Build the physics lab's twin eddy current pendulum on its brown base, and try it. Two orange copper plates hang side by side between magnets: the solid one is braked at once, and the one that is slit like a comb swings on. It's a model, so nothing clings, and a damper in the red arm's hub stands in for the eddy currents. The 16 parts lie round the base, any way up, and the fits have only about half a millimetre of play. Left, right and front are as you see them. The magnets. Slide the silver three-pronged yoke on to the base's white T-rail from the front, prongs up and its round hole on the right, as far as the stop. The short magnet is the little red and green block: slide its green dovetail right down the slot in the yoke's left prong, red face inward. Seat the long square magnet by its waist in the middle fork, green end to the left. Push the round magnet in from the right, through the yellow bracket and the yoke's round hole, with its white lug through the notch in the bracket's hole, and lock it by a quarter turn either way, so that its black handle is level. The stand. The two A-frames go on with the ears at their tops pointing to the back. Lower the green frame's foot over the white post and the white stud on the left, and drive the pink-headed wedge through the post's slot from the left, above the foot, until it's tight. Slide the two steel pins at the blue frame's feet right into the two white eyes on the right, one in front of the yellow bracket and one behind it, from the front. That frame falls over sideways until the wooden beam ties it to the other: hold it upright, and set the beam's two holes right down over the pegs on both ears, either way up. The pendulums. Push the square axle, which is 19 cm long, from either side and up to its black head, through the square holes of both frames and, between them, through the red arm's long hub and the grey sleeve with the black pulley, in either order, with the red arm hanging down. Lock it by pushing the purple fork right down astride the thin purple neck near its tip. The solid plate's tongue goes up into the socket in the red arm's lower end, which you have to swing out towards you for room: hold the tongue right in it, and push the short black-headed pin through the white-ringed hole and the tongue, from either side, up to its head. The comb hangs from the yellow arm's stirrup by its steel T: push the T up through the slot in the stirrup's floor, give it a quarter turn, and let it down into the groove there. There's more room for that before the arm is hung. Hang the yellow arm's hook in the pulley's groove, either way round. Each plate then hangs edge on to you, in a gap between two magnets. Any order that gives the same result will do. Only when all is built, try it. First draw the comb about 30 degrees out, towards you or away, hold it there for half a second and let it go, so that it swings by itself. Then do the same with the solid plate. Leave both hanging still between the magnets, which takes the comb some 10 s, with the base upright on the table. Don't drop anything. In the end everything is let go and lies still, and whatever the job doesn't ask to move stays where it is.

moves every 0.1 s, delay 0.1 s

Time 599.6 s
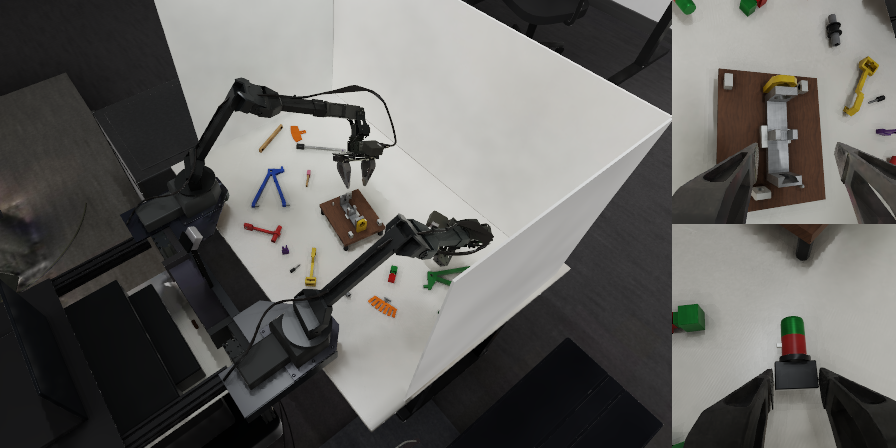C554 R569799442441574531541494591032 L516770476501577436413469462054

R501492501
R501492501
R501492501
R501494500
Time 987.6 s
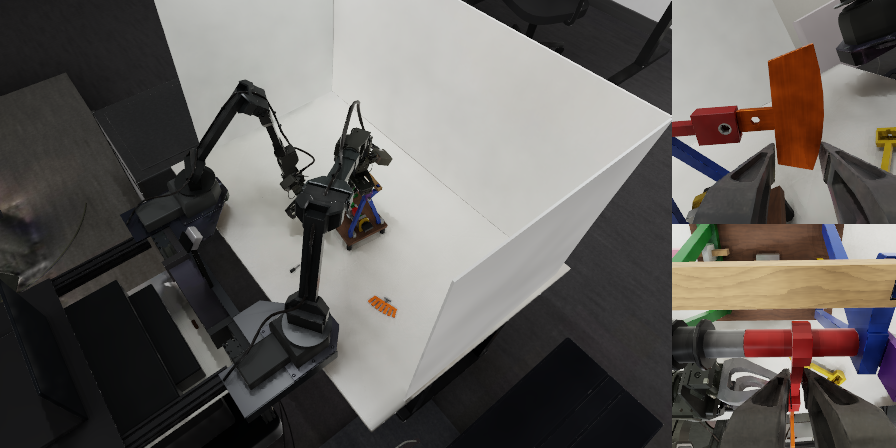C554 R509761461487599494550501414007 L491777449549501413424549457030

L504500502
L503500503
L504500503
L504500502
L504500502
L503500502
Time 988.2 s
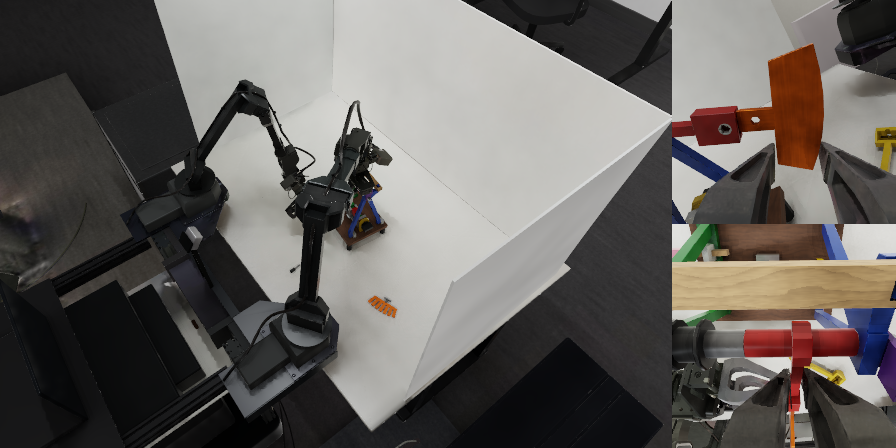C554 R509761461487599494550501414007 L491777449549501413424549458030

L503500502
L503500502
L502500502
L502500502
L502500502
L502500502
L501500502
L501500502
L501500502
L501500502
hold
L501499502
L501499502
L501501501501498499490
L500503500
L500504500
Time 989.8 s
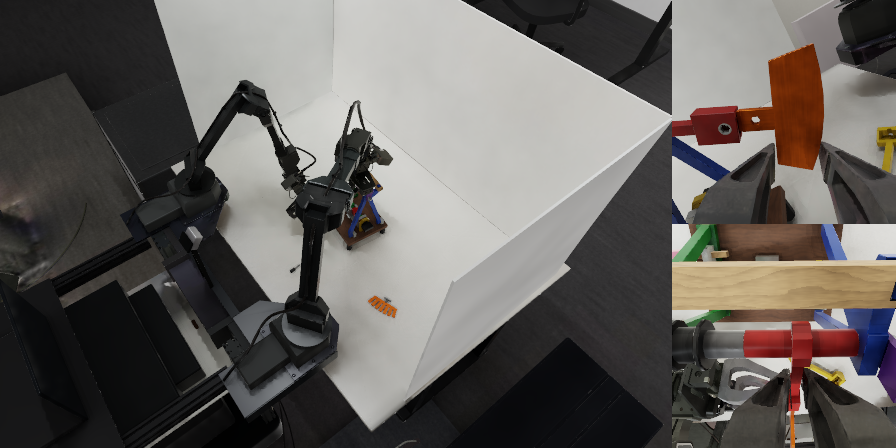C554 R510761461487599494550501413007 L492778449549501413424549458030

L499504500
L496503498
L494503497500503501490
L494502497
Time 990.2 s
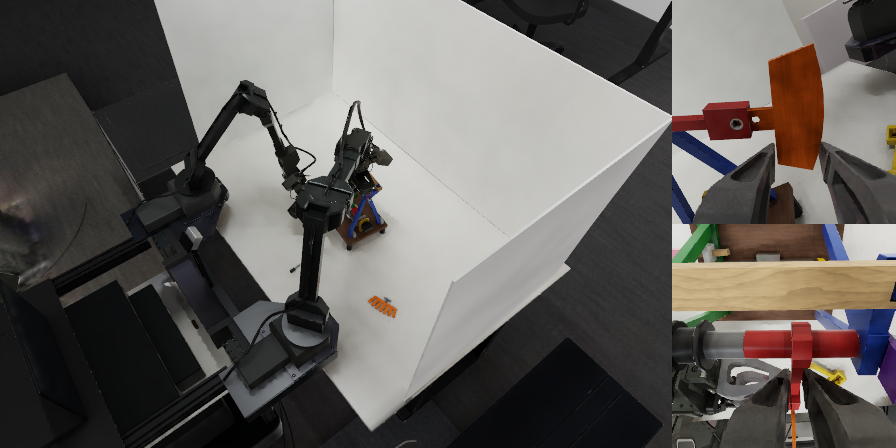C554 R509761461487599494550502413007 L493778450552500414426550455030

L494502497500502501490
L495502497501501501490
L497501496502500500490
L497502497501501500490
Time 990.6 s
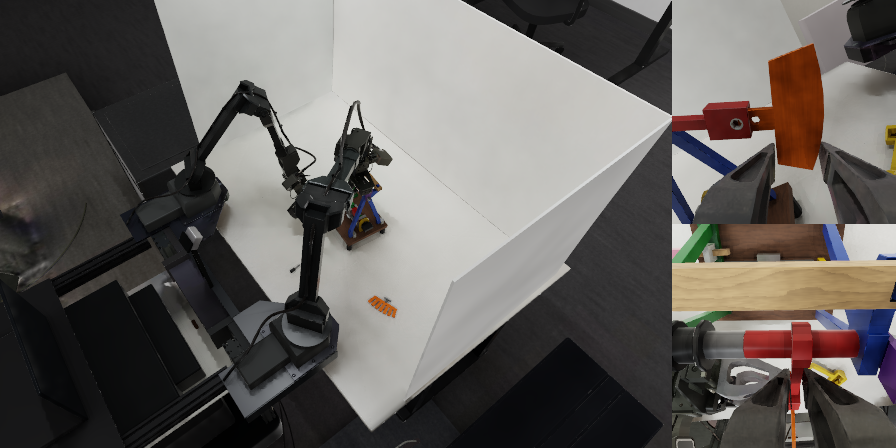C554 R509761461487599494550502413007 L493778450552500414426550455030

L498502496
L497502498500502500490
L497502498
L496502498501502501490
L496501499
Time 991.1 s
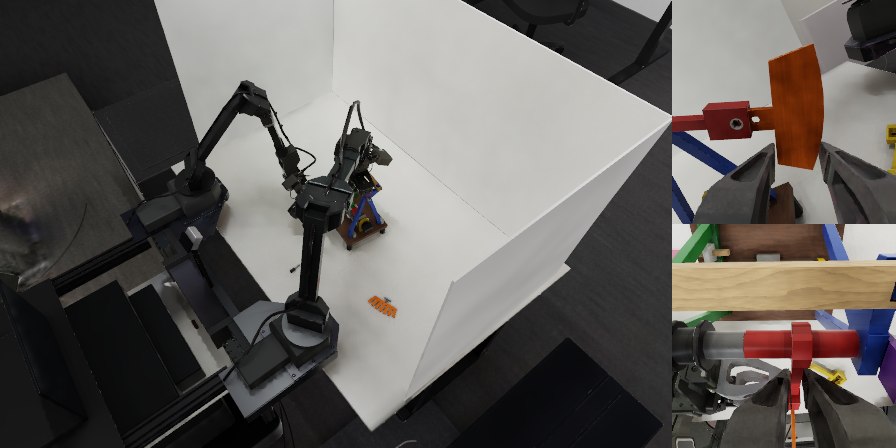C554 R509761461487599494550501413007 L493778450551500414426550456030

L496500498
L497499497500501501490
L497500498
L498500498
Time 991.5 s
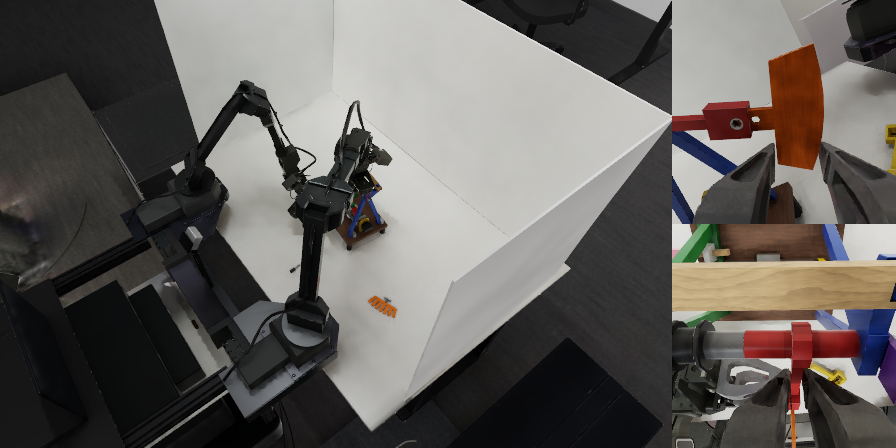C554 R509761461487599494550501414007 L493778450551500414425550456030

L498501498
L498501498
L498501498
L498500498
L498500498
L498501498
L498501498
L498500498
L498500498
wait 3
L502499501
L504497502501501499490
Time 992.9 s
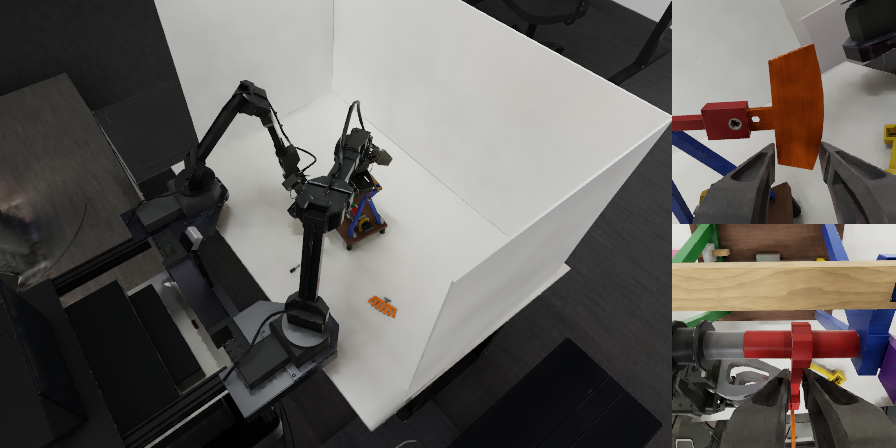C554 R509761461487599494550501414007 L493778450551501414425549456030

L505497503
L507496505
L509495506501501499490
L509495506
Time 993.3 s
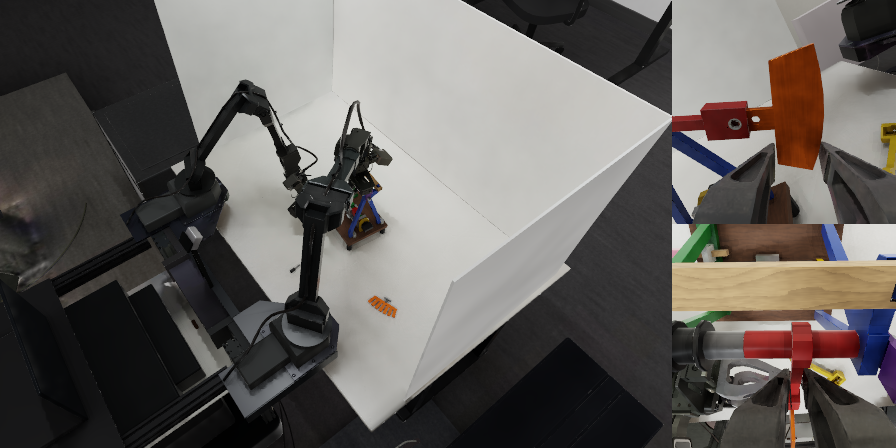C554 R509761461487599494550501414007 L493778450549502413424549458030

L508496506
L507496504
L506497504
L505497504
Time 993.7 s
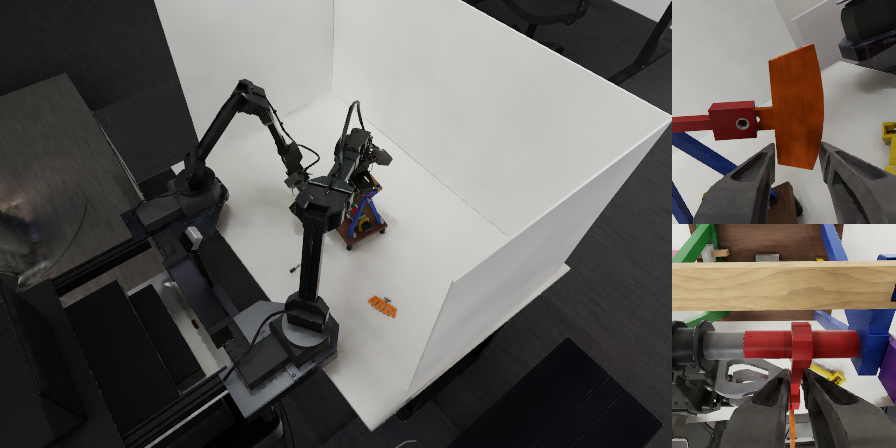C554 R509761461487599494550501414007 L494777450548503412423549459030

L505497504
L504497503
L504498503
L502498502
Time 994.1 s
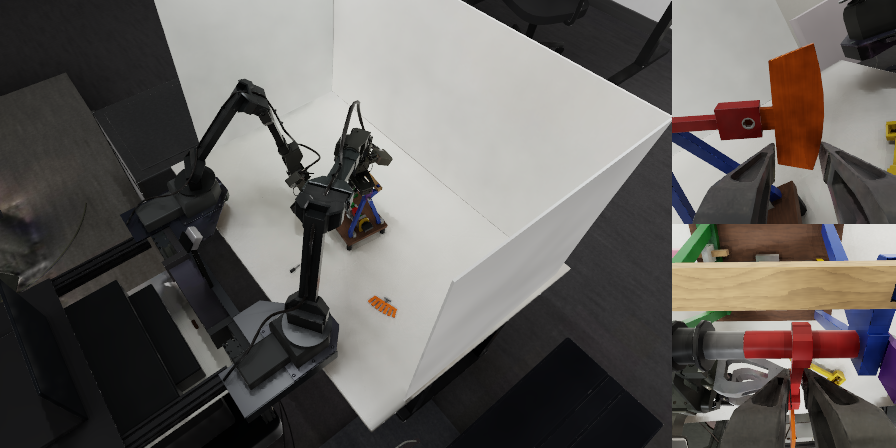C554 R509761461487599494550501414007 L495777451548502412424550459030

hold
hold
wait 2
L501500500499499499490
L502499500
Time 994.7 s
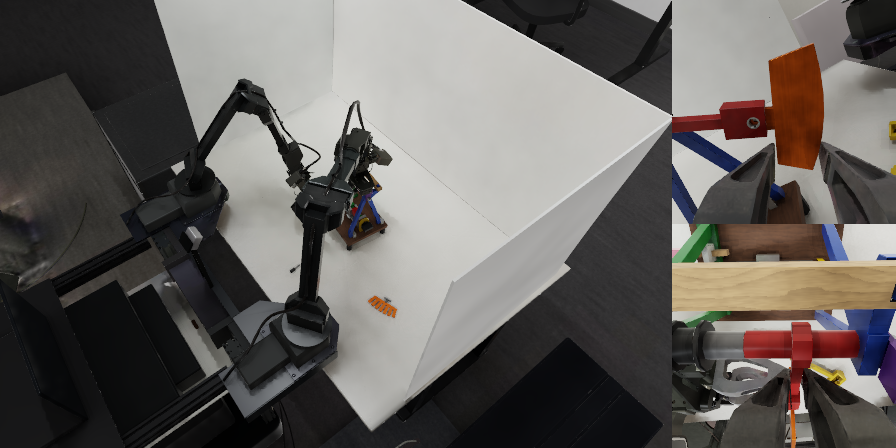C554 R509761461487599494550501414007 L495777451549502413424550459030

hold
hold
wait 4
R499501500499500500514
R500500501500500500510
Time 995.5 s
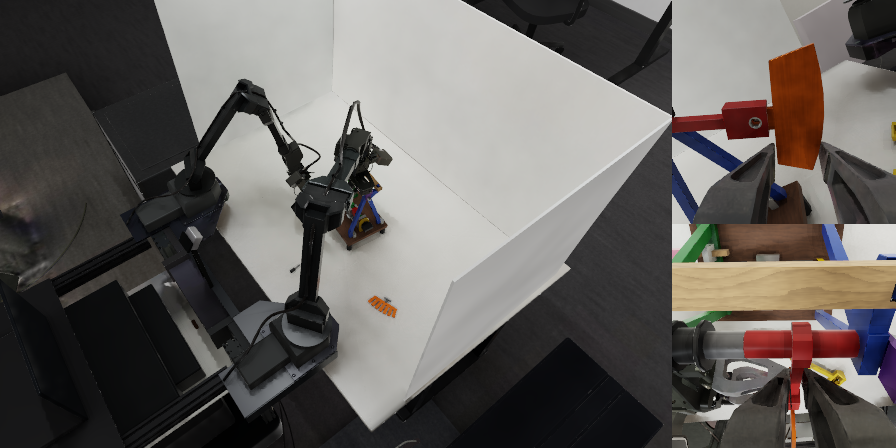C554 R509761461487599494550501413008 L496776451549502413425550458030

R500500501500500500507
hold
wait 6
R501495500
R502488500
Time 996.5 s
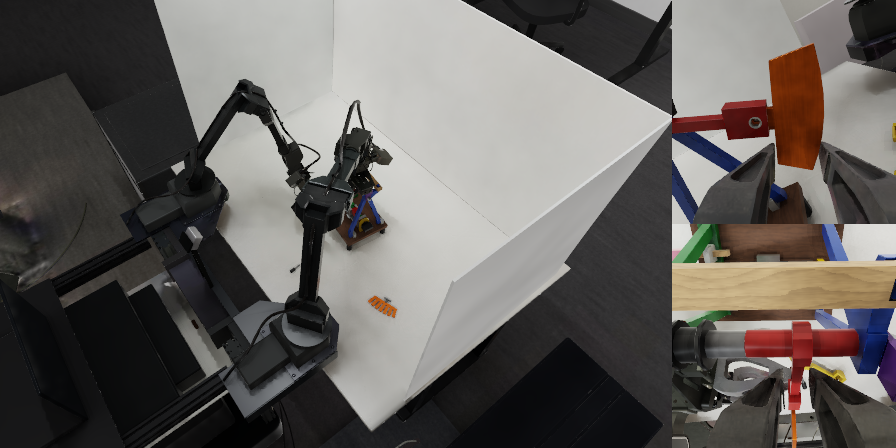C554 R509761461487599494550501414016 L496776451550501413425551458030

R503475501
R504465502
R498475490501501496511
R493489478502503492511
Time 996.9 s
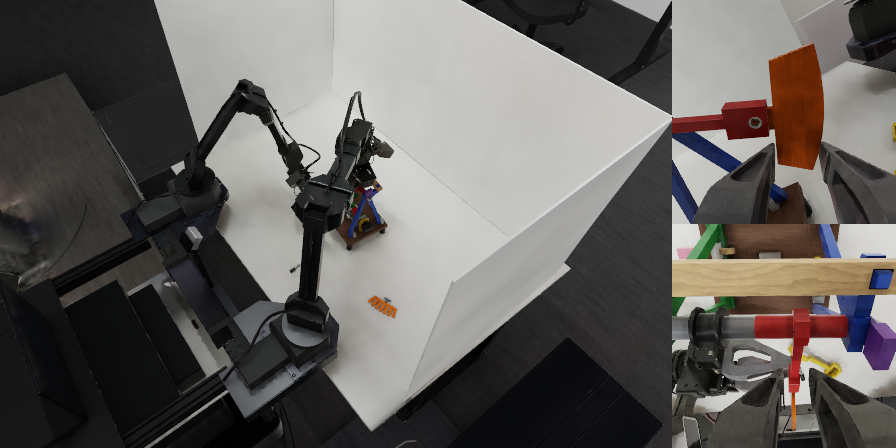C554 R510754461487599493550501414018 L496776451550501413425551458030

R481504462503503486507
R471513453504501482500
R462520450506497479500
R460527450508495478500
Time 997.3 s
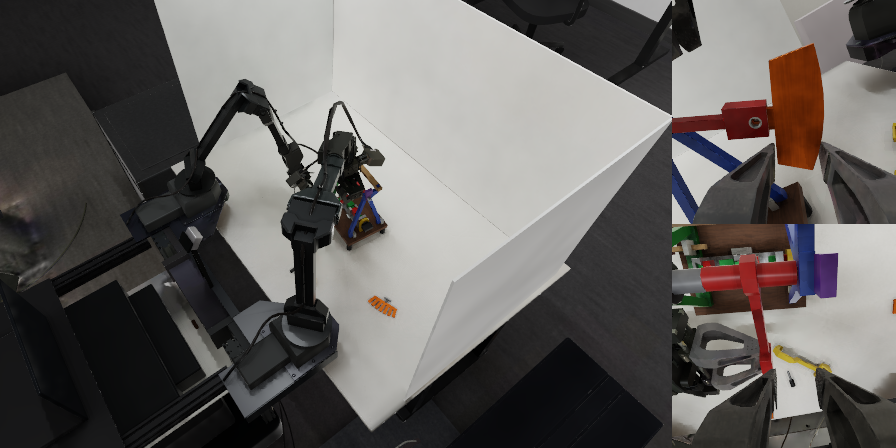C554 R504754449505600498545497411027 L496776451550501413425551458030

R459536456511491479500
R459542462513488480500
R460549468512486485500
R461554471509484489500
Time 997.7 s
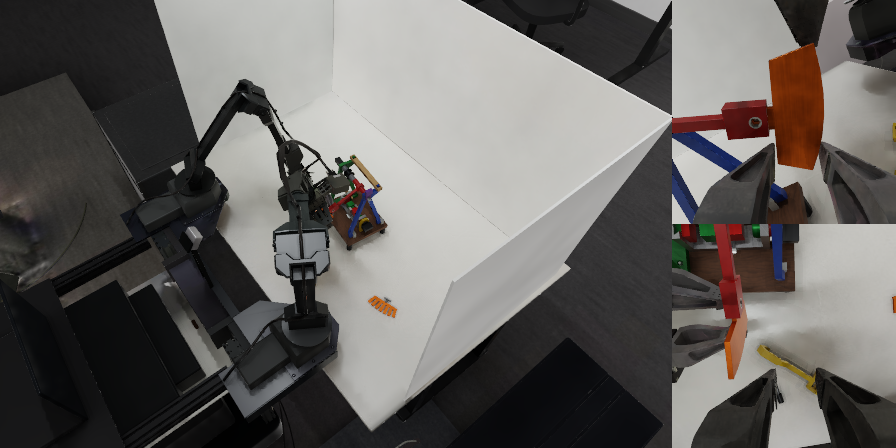C554 R490765436528595515550499414027 L496776451550501413425551458030

R463557473505485493500
R464559473502485496500
R464558475498486498500
R465557477496487499500
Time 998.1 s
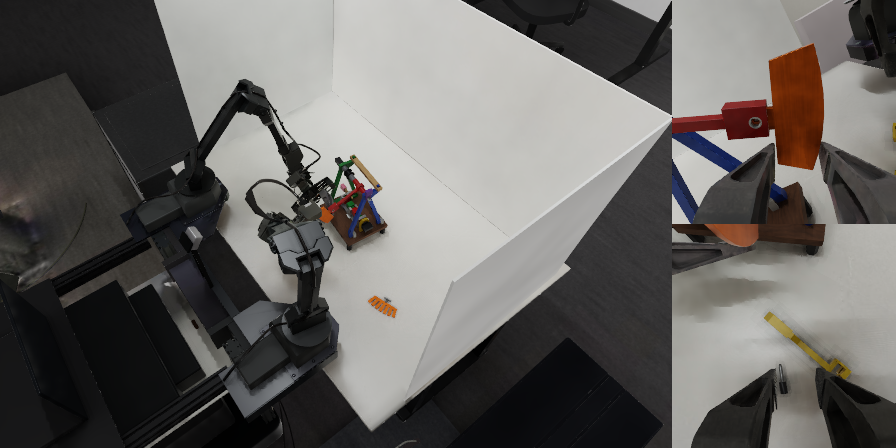C554 R475782429530591530562505422027 L496776451549501413425551458030

R471548482495489498500
R477540486494491498500
R490526489495495498500
R497513493497497498500
